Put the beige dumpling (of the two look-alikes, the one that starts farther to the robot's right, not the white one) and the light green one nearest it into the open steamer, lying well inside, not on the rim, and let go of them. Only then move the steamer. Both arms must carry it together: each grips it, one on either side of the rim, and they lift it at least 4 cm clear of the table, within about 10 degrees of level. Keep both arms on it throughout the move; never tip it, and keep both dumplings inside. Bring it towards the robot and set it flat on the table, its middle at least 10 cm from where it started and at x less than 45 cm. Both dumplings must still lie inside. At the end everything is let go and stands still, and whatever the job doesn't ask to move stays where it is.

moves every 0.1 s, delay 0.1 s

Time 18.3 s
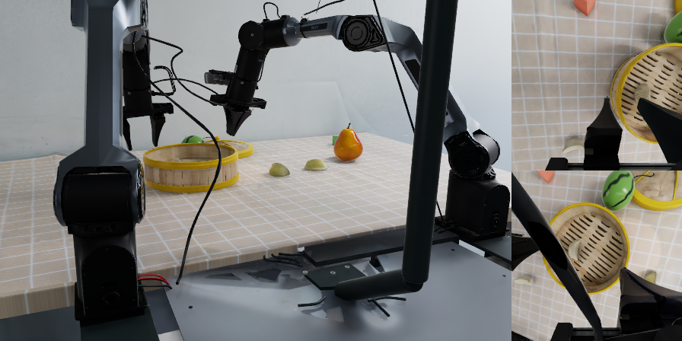C515 R485548516473595514578513561000 L437552499497597525589492545049

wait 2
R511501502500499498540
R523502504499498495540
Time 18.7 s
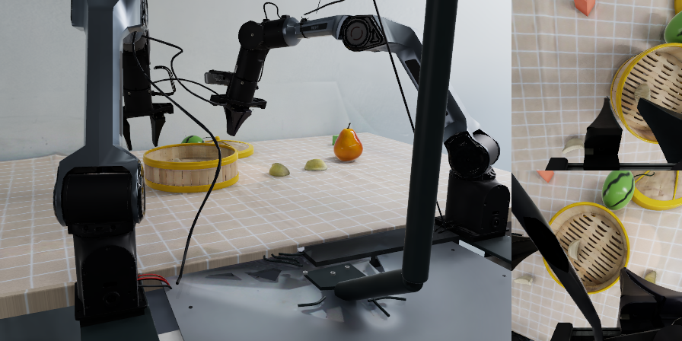C515 R485548516473595514578513561006 L437552499497597525589492545049

R542503505499497491540
R559502509499496489534
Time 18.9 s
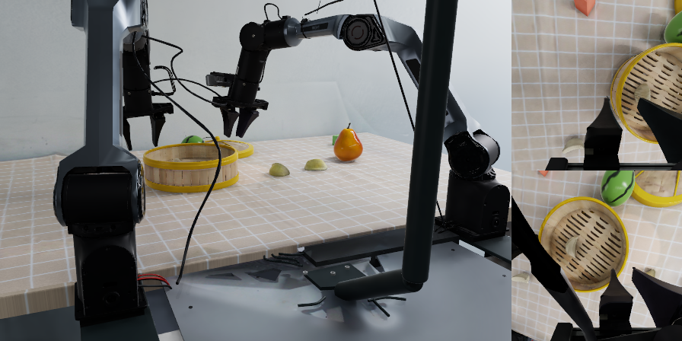C515 R489549516477597512577511563044 L437552499497597525589492545049

R566504511499495487520
R566507512498495487508
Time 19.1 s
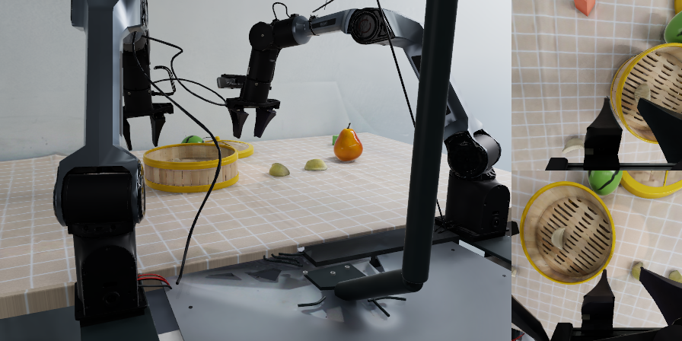C515 R497549517482598511576507564059 L437552499497597525589492545049

R546514508498496490500
R528520504498498493500
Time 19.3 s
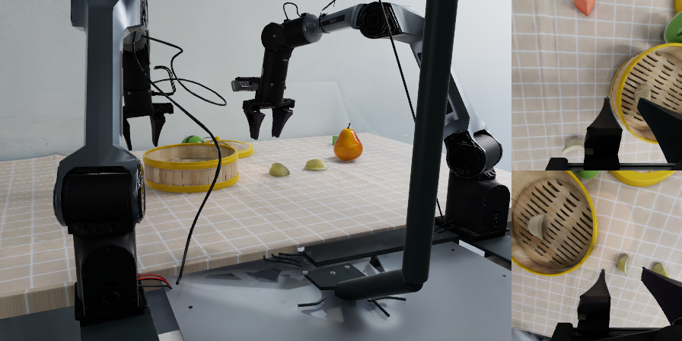C515 R507551519488599509575503566062 L437552499497597525589492545049

R513515501499499497500
R505508501
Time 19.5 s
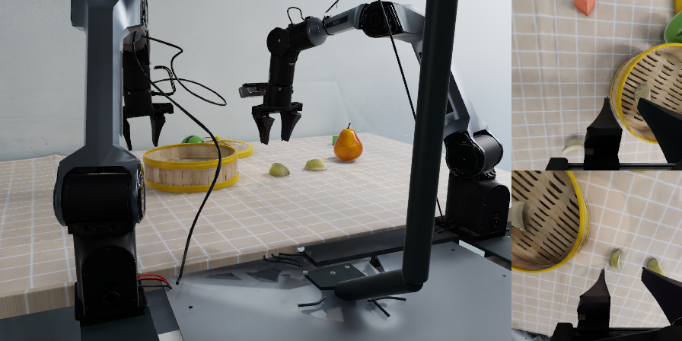C515 R512554519493599507575501567062 L437552499497597525589492545049

R502503503
R502501503
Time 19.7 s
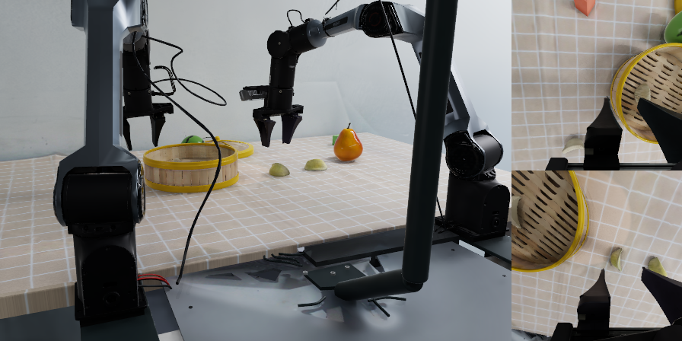C515 R512554519493599507575501567062 L437552499497597525589492545049

R502501503
R502502503
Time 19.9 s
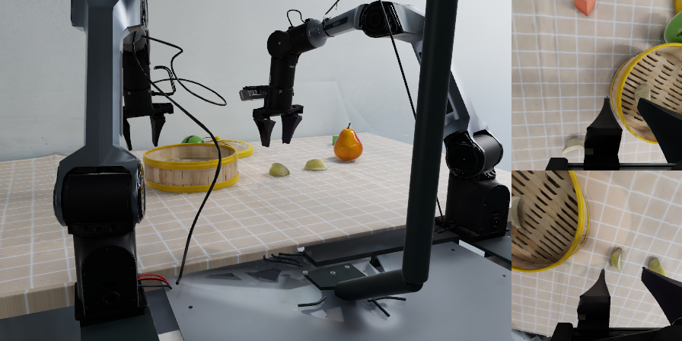C515 R512554519492599507574501567062 L437552499497597525589492545049

R502501502
R502500501
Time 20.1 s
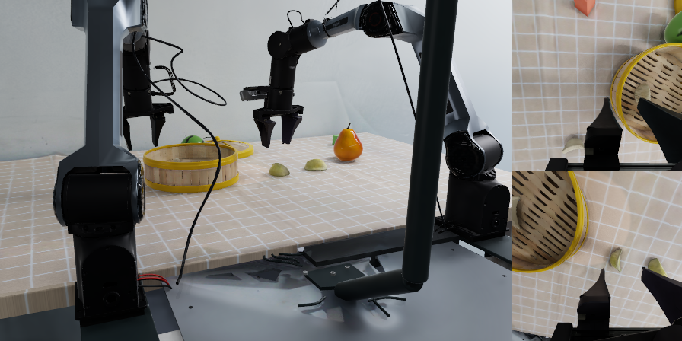C515 R512555519492599507574501567062 L437552499497597525589492545049

hold
hold
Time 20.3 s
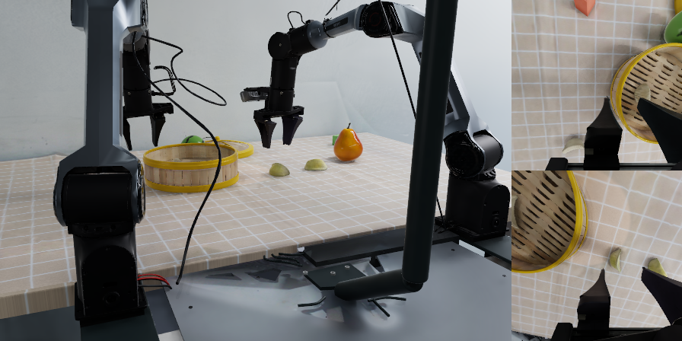C515 R512555519492599507574501567062 L437552499497597525589492545049

hold
hold
hold
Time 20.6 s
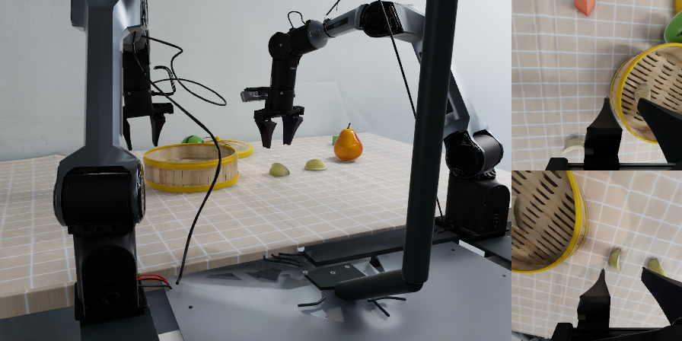C515 R512555519492599507574501567062 L437552499497597525589492545049

hold
hold
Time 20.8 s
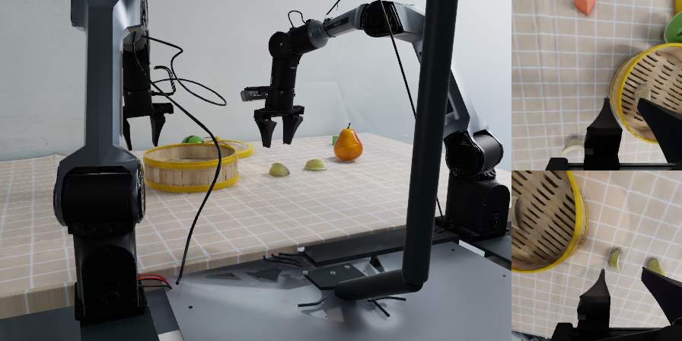C515 R512555519492599508574501567062 L437552499497597525589492545049

hold
R500514501499501499500
R500527502498503498500
R500537502498504498500
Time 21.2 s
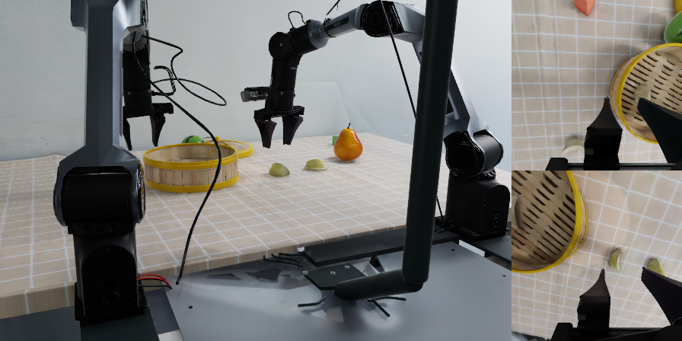C515 R512557520492599508574501567062 L437552499497597525589492545049

R500544502498504498500
R500541502498503498500
